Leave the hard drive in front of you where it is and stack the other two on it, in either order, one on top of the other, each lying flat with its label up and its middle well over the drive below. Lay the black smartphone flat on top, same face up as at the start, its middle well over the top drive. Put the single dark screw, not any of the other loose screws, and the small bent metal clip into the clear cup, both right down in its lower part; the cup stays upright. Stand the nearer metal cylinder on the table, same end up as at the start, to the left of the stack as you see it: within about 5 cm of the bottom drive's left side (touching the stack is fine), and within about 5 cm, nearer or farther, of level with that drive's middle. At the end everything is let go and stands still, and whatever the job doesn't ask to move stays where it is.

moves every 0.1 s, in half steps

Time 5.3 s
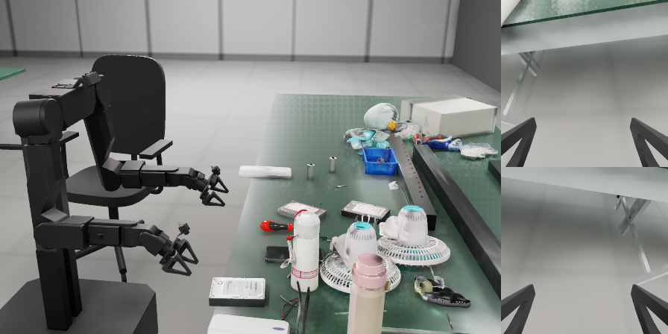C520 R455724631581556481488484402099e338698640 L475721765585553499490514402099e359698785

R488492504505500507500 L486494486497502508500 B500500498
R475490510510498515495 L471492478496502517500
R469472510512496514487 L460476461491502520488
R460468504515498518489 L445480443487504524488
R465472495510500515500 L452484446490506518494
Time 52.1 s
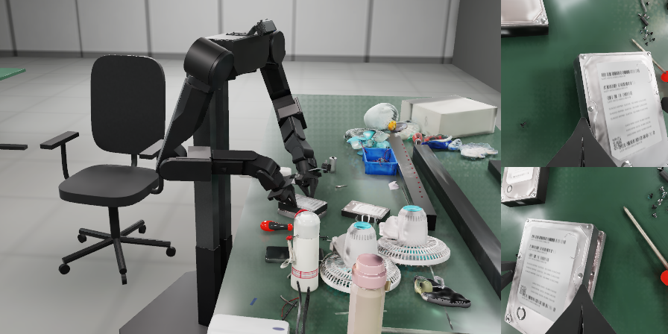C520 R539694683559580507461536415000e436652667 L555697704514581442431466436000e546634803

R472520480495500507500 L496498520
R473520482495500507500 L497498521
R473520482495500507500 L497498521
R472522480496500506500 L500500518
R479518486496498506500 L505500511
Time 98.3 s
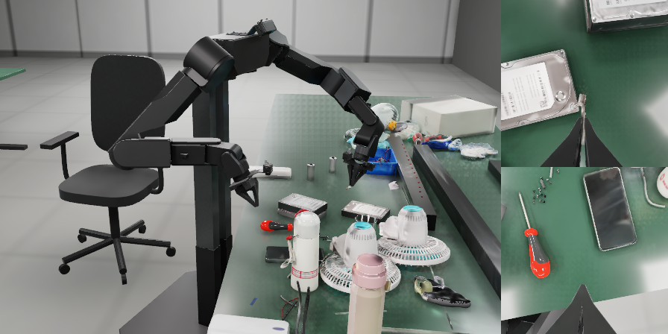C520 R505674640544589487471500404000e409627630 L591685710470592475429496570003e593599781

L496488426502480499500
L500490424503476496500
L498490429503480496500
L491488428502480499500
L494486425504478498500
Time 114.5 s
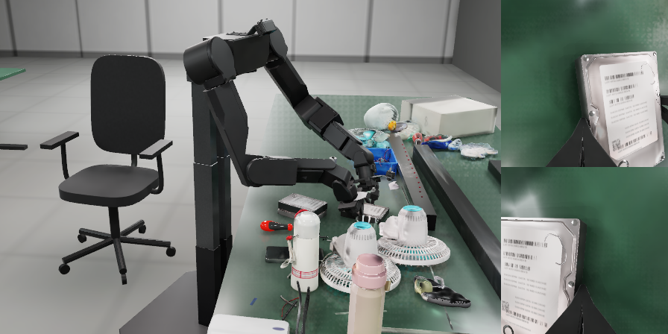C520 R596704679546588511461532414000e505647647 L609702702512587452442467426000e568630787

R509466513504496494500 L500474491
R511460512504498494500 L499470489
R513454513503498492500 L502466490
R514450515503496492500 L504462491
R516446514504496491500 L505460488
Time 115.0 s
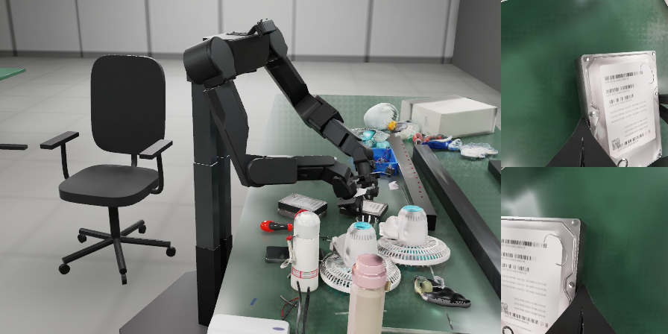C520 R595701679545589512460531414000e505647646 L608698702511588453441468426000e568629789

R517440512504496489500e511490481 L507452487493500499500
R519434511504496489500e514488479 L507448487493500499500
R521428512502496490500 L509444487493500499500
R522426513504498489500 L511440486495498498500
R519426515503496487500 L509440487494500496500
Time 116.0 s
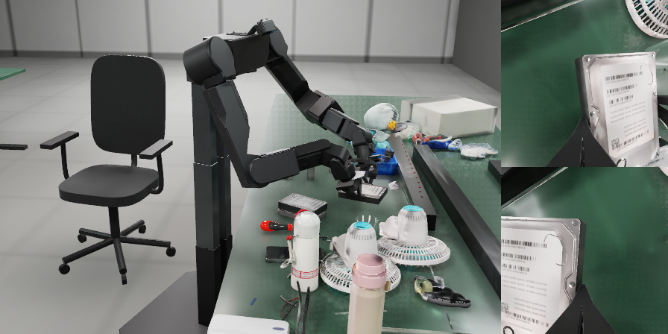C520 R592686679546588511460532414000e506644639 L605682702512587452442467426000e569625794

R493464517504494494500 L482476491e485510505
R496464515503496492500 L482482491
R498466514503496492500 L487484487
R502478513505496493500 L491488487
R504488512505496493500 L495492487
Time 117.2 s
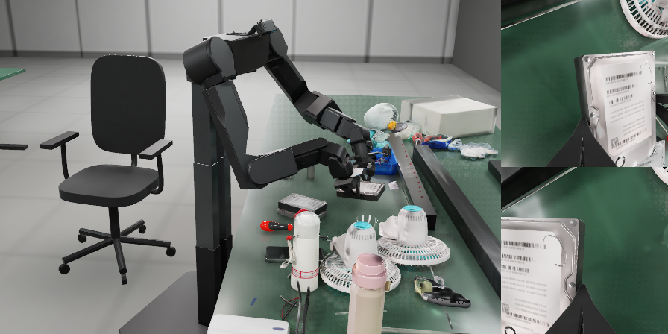C520 R591683678548587511462532413000e504645637 L604680701512587452442467425000e567626794

R502490513 L494494487
R502490513 L495494489
R502488513 L495494489
R503488514 L495496489
R503488514 L495496489
R503488514 L495496489
R503488514 L495496489
R503488514 L495496489
R503488514 L495496489
R503488514 L495496489
R481488516 L472496489497504499500
R460488518505502497500 L452496489497506499500
R439486522504502496500 L430498490496508502500
R433484523504502496500 L422500492496510502500
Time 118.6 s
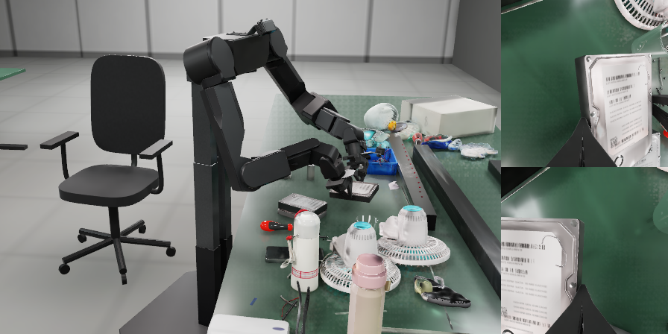C520 R583685678547588509458532415000e499647637 L596680701512586451440467427000e565627796

R435480526504500496500 L423498494498510501500
R436476528505498493500 L425496498498510501500
R437476530505498493500 L423496498498510501500
R433476531506500495500 L421496499498510501500
R435476531506500495500 L424496500498510501500
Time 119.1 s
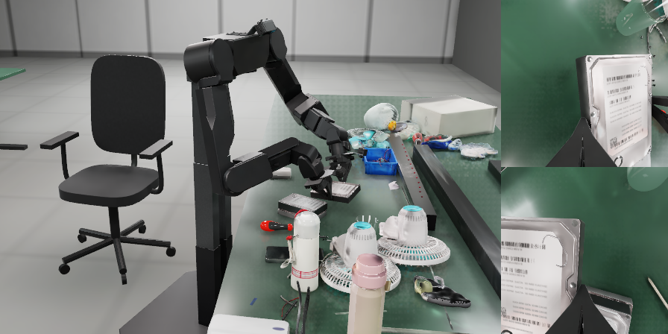C520 R568685679547588506453531417000e487650637 L582680701510586451437467429000e560629798

R437476530506498495500 L423496498498510501500
R435476531506498495500 L421496499499510503500e469514509
R435478531506500495500e437512516 L421498499499510503500e469516509
R434478529506500495500e431512519 L419498494496508504500
R433482523507502496500 L419498489496510504500
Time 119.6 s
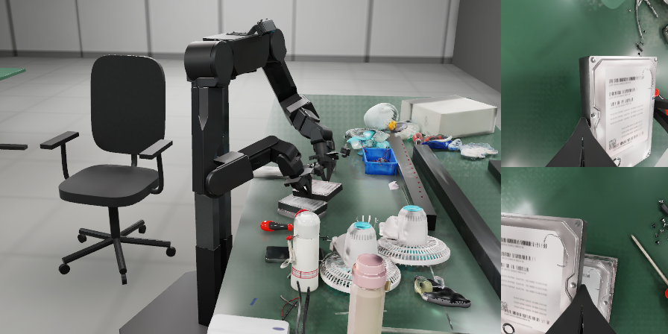C520 R549685682548588504450531419000e472653639 L566680702508587451433468433000e554632801

R437482516506502495500 L416498489496510504500
R437486518506500495500 L418498488496510504500
R460498518504500496500 L436514489496508504500
R481510516504498496500 L454528489497506504500
R496514515505496497500 L471532492
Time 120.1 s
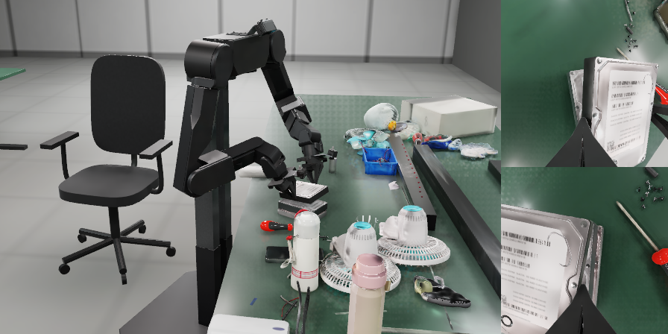C520 R538688684549587504449532420000e458654642 L557683702507586450431468435000e550634801

R504512507 L472532489498504505500
R505508506e487502513 L471526492499504507500
R504506509e487502513 L469524496500504509500
R504502509 L468522494499504507500
R508500512 L472522498501502506500
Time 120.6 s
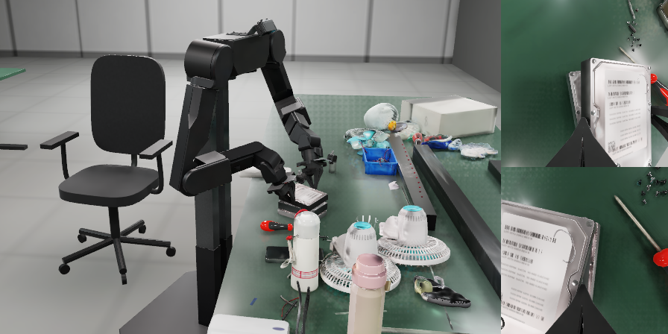C520 R537691683548587504450532420000e455654643 L557686701507586449430468436000e549635801

R508502512 L472522498501504506500
R508504512 L472524498501504506500
R508506512 L470524497502504508500
R508508512 L470524497502502508500
R502506504 L475516504499504507500
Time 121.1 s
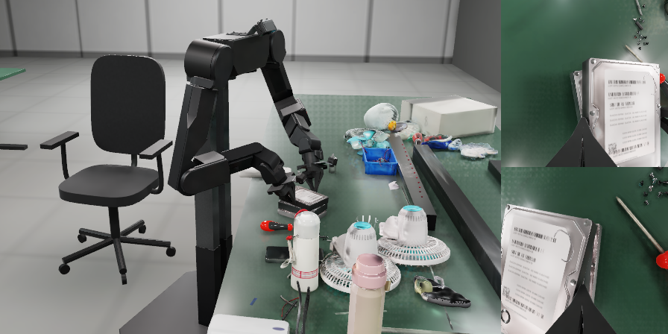C520 R538692684550586505450534420000e454653643 L557689702508586450430469435000e549635801

R496506496 L480510510499504507500
R493504490 L482506513499504507500
R489500488 L486502516501504506500
R487500482 L489500519
R487498478 L497496521e491490518
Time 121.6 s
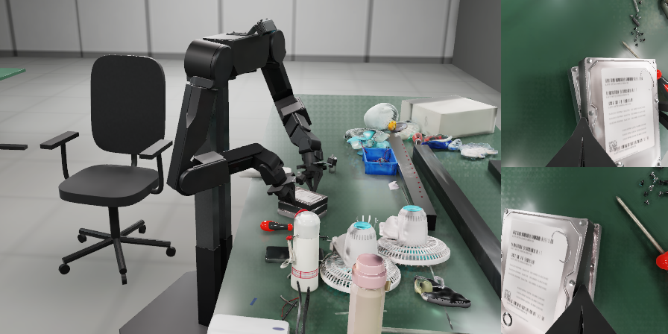C520 R538692683550586506451535420000e453653643 L556689702504585448430465438000e548634802

R486492476 L504496525e493488521
R487490475 L511498526
R489492479 L516500523
R492498484 L513504521
R493500486 L515506521504496498500
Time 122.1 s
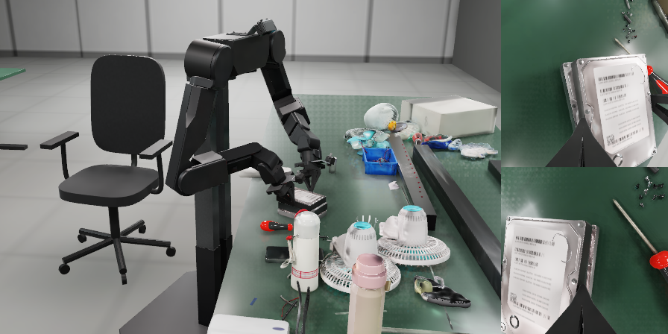C520 R537691682551586507451535420000e452653641 L554688702502585447429463439000e547634803

R492500484 L513506522504496498500
R491500487 L513506522506496499500
R490502489 L514508524506498499500
R491506491 L514508520
R493506490 L513510518505496497500
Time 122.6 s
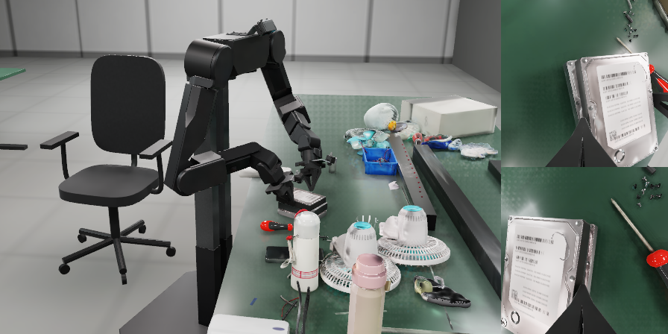C520 R536690682551586507452535420000e451652640 L555687704502585447429464439000e548633804

R497504495 L507508510
R498502496 L504506507
L503504505
L503502505
L502504504
hold
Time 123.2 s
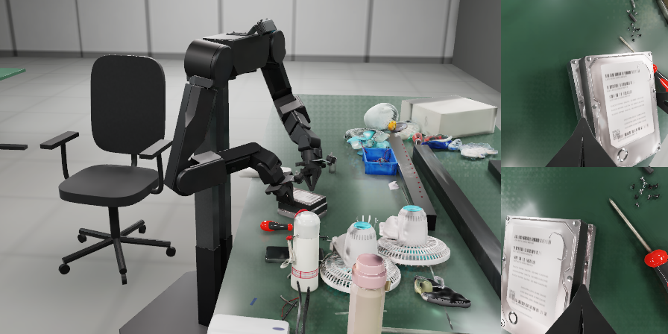C520 R536690681551586507451535420000e451652640 L555688705502585448430464438000e548633805

hold
hold
hold
R495482487500500500514 L506480508500502500514
R489462474498498501506 L512460519499502498505
R496460448492492497516 L516456541497508495507
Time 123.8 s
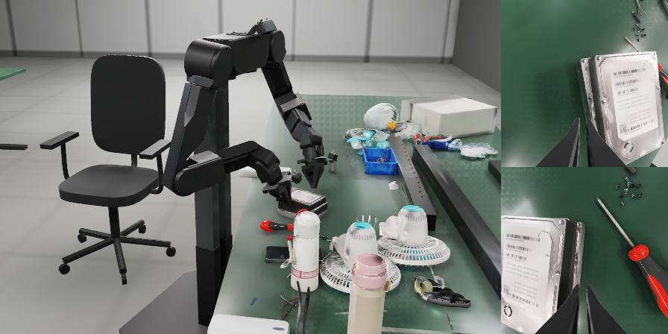C520 R533688677548588506450533420008e450651636 L557685708503586449429466439005e549629808

R502472436491486496511 L508464552496514493500
R506480428489486496509 L506480564500512491505
R501490428489486501520 L501488564498514492509
R507496425488484499519 L497492564498516492509
R506500419486484498511 L501498573501514493505
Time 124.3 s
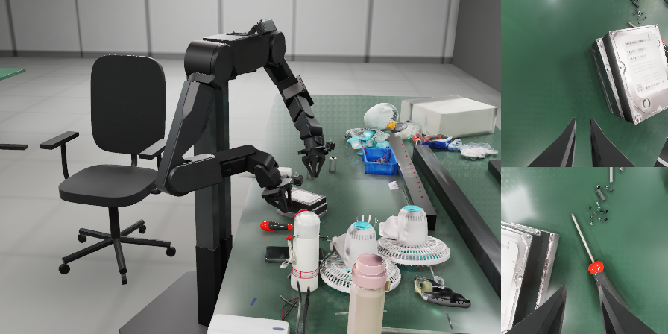C520 R531687661545589506463525411034e448643619 L559681724504584446419471449014e551613821

R505500444489494501500 L500498545501508497500
R504504446491494500520e494478470 L501502547503508496509
R508504445491486500519e490470462 L501498551498514492509
R497514414485488505511 L503506581504516491505
R497514432488494504500 L507508559505508493500
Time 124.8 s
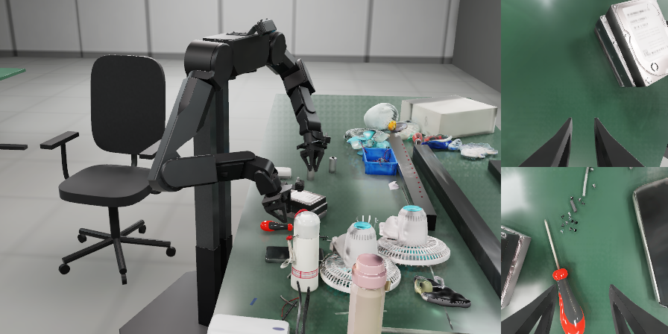C520 R529688649544590505472519406053e445635609 L559681736503583445413475458023e553599828

R505508439489492501519 L506506551504508494509
R503510440490486503519 L500500554498514492509
R501512410484488504511 L505506580504514491505e505434520
R501510428486496503500 L506508560506508495500e501460511
R502510438489494501519 L503506550502508495509
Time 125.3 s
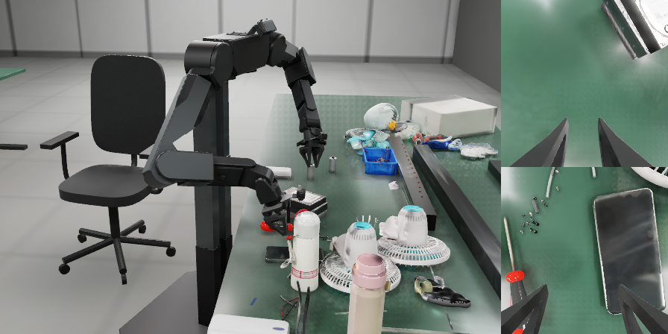C520 R528690633541591500480509402072e444626600 L560682750504584446408482465031e554587832

R503510440491486500519 L503500555497514490509
R499510413484488504510 L507508584504514491505
R499510413484494504510 L505508585505514493509
R504508442490494503510 L501508582504516491509
R504508460495494503506 L499508581505516493506
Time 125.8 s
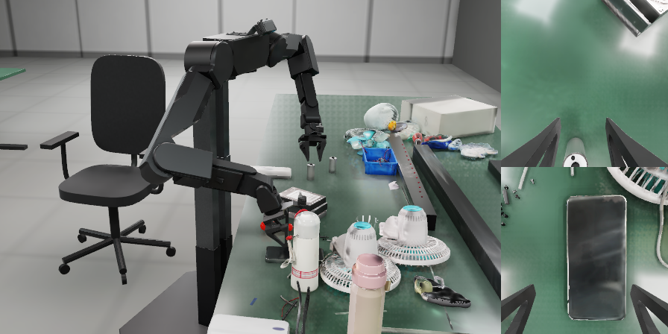C520 R527692621539592499493502400098e443618593 L563681766505581441402492480047e557575832

R506504468 L495512579504514496509
R503502479 L496510567504512496508
R506500495 L495510561505508497505
R507500496 L495506547503508496500
R507500496 L493506539504506498500
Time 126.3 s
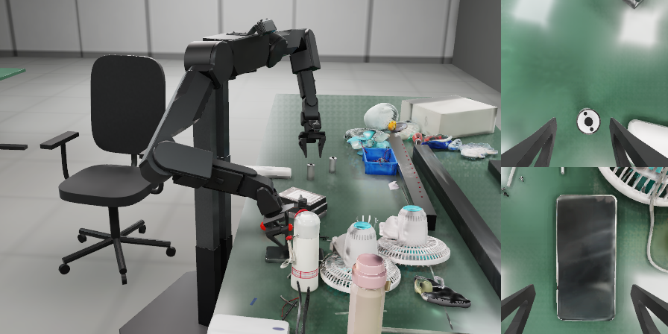C520 R527693618539592498493501400098e444617592 L564682779504581441401497490055e560569831

R507500496 L491506531503504501500
R507500496 L493504526502504499500
L494504523
L491504522503504501500
L491504522
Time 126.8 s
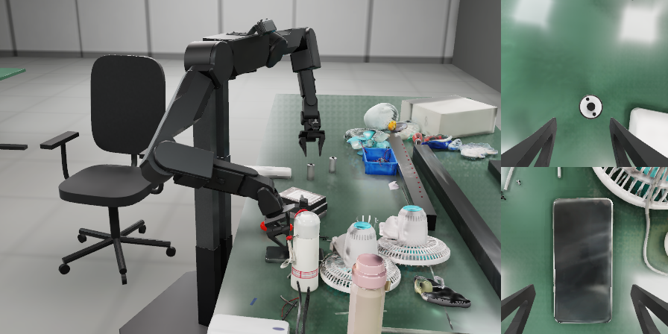C520 R528693617539592497493500400098e444617592 L564682783504581441400500492055e560568831

L493504521503504501500
L490504521
L493504513
L490504507
L489502505
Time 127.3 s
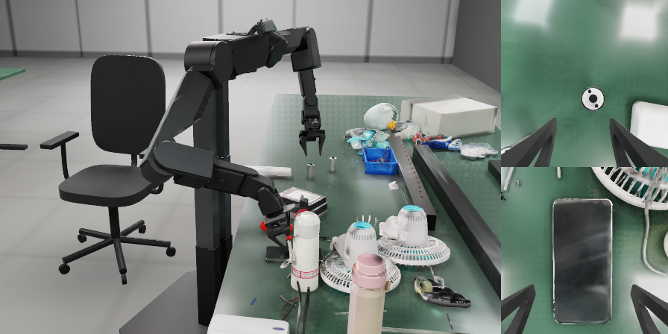C520 R528693617539592497493500400098e444616592 L565682786504581441400501494055e560567831

L488502504
L488502504
L492502502
hold
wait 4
R513516500
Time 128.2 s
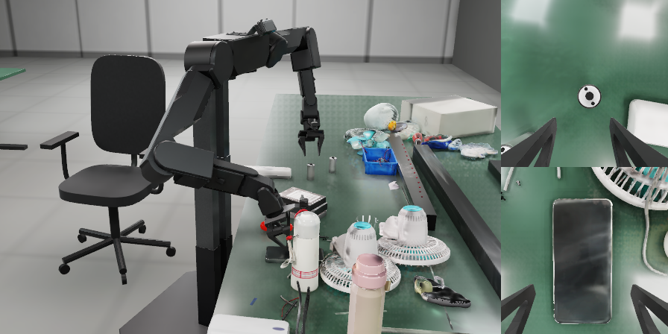C520 R528693616539592497493500400098e444617592 L563682786503581442400500494055e560567831

R524530499
R524528499
R515528508
R512528505
R512528505
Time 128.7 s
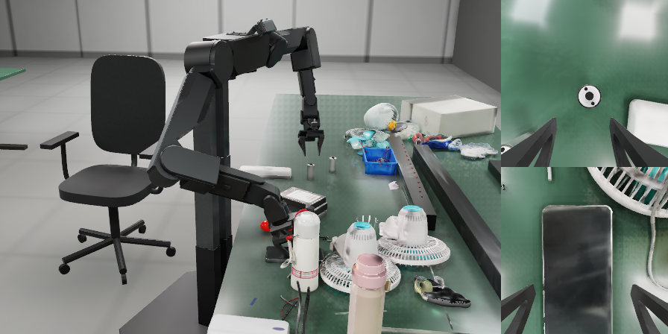C520 R533699615539592497492500400098e448620594 L563682786503581442400500494055e560567831

R513524507
R505514506
R503512505
R504514507
R504518507
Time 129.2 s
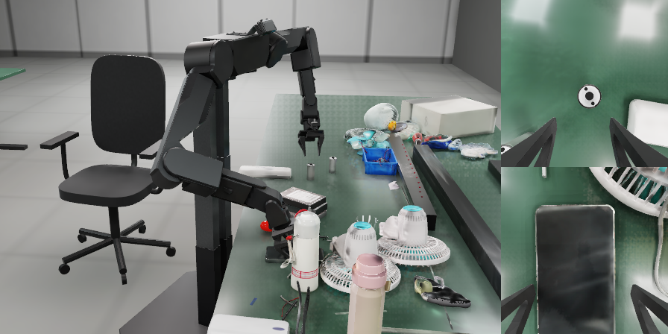C520 R533702615539592497492500400098e450622595 L563682786503581442400500494055e560567831

R505514509
R504512507
R504512507
R503508510499498498473
R503506510499498498473
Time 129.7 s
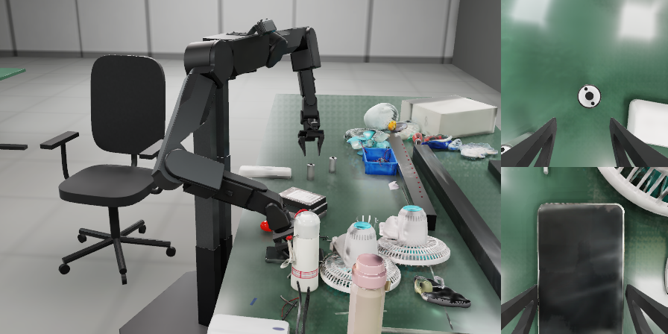C520 R534704616540592498493500400087e451623595 L563682786503581442400500494055e560567831

R500504504500500500485
R499502503500500500490
R499502503500500500490
R499504503500500500490
R499502503
R499502503
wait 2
R502480508
R502460513
R506434544
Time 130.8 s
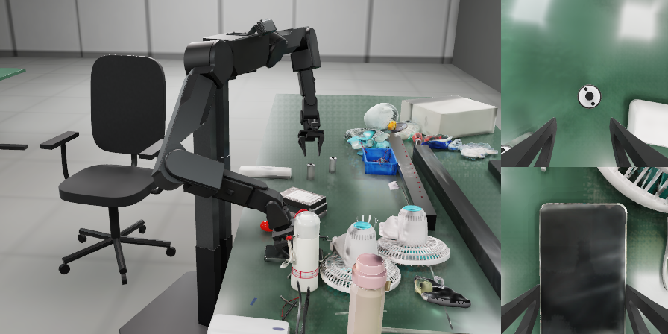C520 R534702616537593495490498400083e451624596 L564682786503581442400500494055e561567831

R515412578502494495490
R518404603505494493490
R517406608506494495490
R520424611508496494490
R521440604507498492490
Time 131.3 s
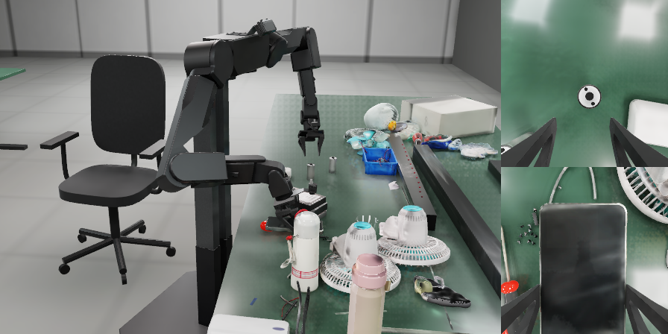C520 R535686634537593492488496401083e454628599 L564682786503581442400500494055e561567831

R519448591505500493490e526546543
R513462561506498495490e514528529
R511472566509502495490
R507478566504510498490
R514478594506508495490
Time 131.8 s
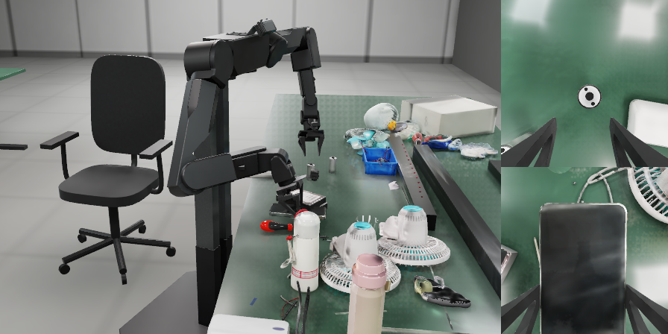C520 R539680647538592488480495402083e460637609 L564682786503581442400500494055e561567831

R509482580509500495490
R502488566508504498490
R499492561503512501490
R509496589506512499490
R504500574509504500490
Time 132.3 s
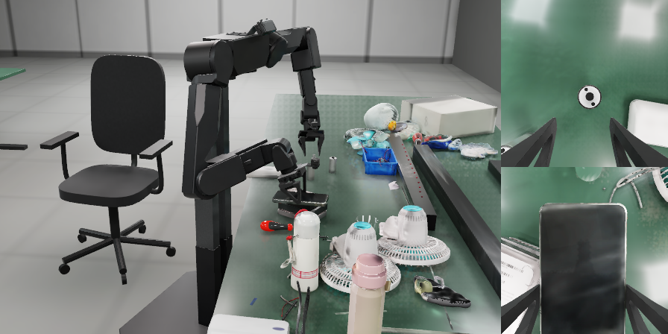C520 R542677664540591488472499404083e468647624 L564682786503581442400500494055e561567831

R497506560505504502490
R498504553499512503490
R506504582504514503490
R506500569507506501490
R499506559505506502490e475524591
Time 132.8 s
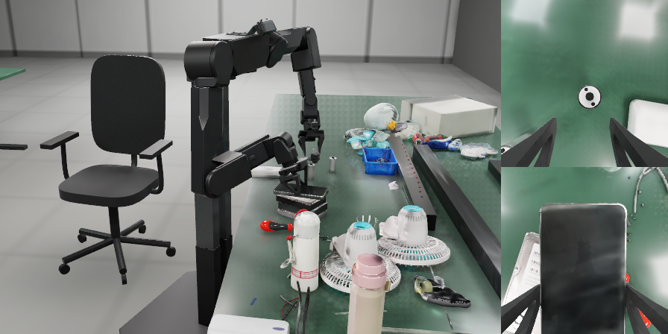C520 R544677678539591484464499407083e472654641 L564682786503581442400500494055e561567831

R499506552499512503490e460524617
R497508578509518504490
R503500563508508503490
R503510532501506502490e477502570
R501518524500506500490e469500572
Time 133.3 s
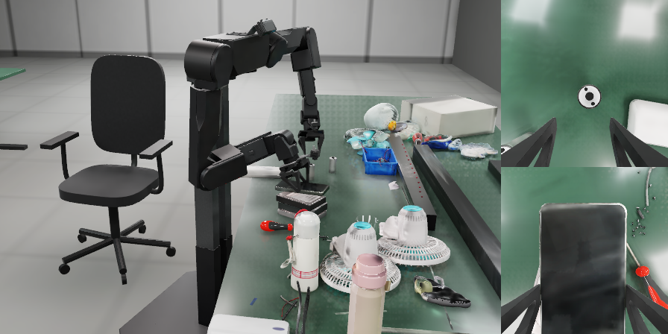C520 R545679689538590480456499410083e467657662 L564682786503581442400500494055e561567831

R490524539507510505490
R496516531
R502512513
R502510504e486498521
R500512504e483498520
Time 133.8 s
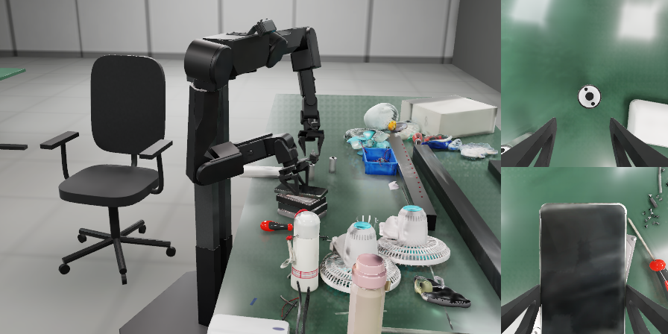C520 R545683693537591479455498411083e464657670 L564682786503581442400500494055e561567831

R494514505505504502490
R495512503
R496508502
R498508501
R496508502503500501518
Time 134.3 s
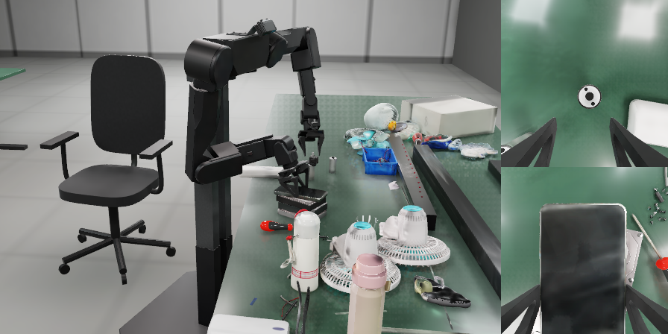C520 R545685694537591480454499411085e462657672 L564682786503581442400500494055e561567831

R496506500501500502517
R496504500501500502513
R496502500
R496502500
R496502500
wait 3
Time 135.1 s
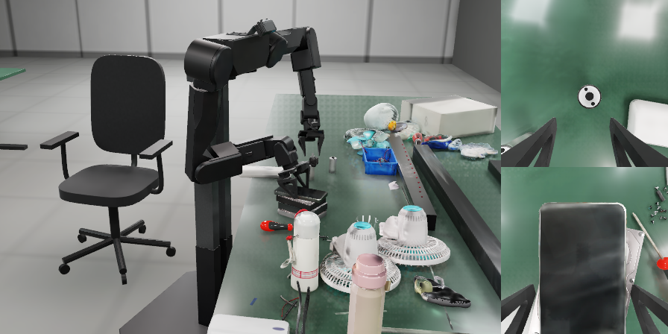C520 R545686694536591480454499411098e462657672 L564682786503581442400500494055e561567831

hold
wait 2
R499478498 L495514489
R499458498 L490530480499500498500
R487450475502498495500 L494534470
R475456455503496492500 L499534467495498498500
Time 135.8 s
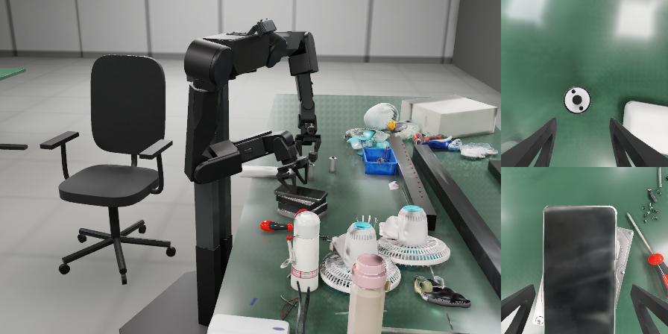C520 R543681693535592481454499411098e462657672 L560687785501582443400498495055e559572832

R469472448499496494500e446496478 L512522476
R461486441496496497500e436492479 L516518483
R455490447502498499500 L516518483
R460484435497496495500 L516520478
R459488427496496496500e436484449 L518518478497498495500
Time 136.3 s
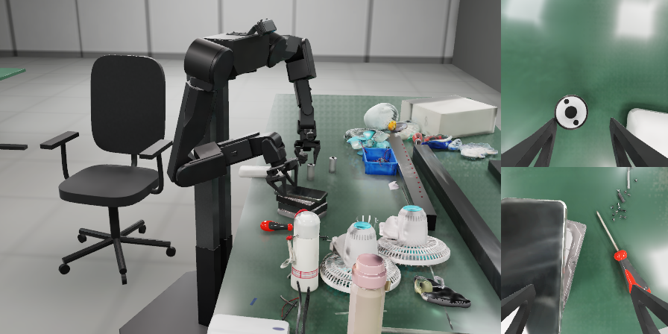C520 R533678679537591483459500409098e447655661 L559692781501582442400498496055e556579833

R458486434498494496500e433480460 L520516477497498495500
R455486438500498496500 L520516478
R459486431497496495500 L520510481498498496466
R458486430496494496500 L519504488498498496466
R458484434496494496500e443466441 L518498491498498496480
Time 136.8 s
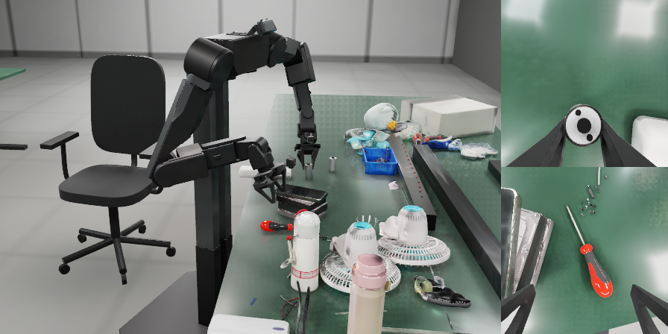C520 R522677664540591486464501407098e433648648 L559695779501582443400498496034e555582833

R458486434496494497500e442460442 L516498492498498496489
R457486437498496496500 L516498492498498496489
R459484433494494496500 L516498492498498496489
R460486439495494498500 L514500493
R468486449496496497500 L510500493
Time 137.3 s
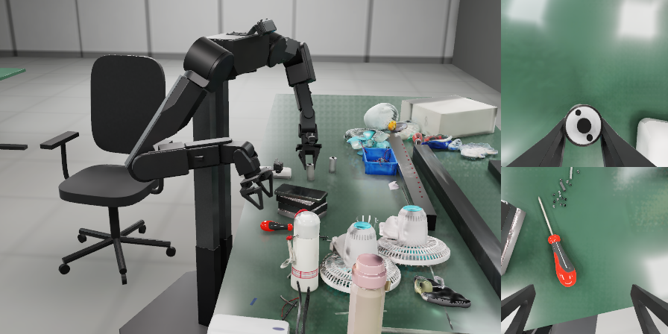C520 R513676652541590487467502405098e421638634 L561695779502582442400500495034e555583832

R473488455496496497500 L503500496
R478488466
R484490472496496497500
R489490479
R488492481
